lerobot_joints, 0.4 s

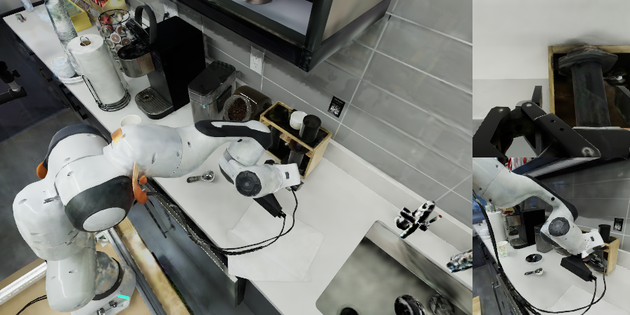R joints -20 14 11 -118 82 170 -94, 686 -147 127, 71 9 -70, -10 99 2, 76. Camera 201 -421 956, 37 45 -81, 77 -64 0
{"j1.pos": -19.9, "j2.pos": 13.8, "j3.pos": 10.9, "j4.pos": -118.5, "j5.pos": 81.8, "j6.pos": 169.7, "j7.pos": -94.0, "grip.pos": 87}

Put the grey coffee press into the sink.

{"j1.pos": -18.5, "j2.pos": 14.3, "j3.pos": 12.7, "j4.pos": -117.0, "j5.pos": 86.9, "j6.pos": 172.7, "j7.pos": -98.3, "grip.pos": 87}
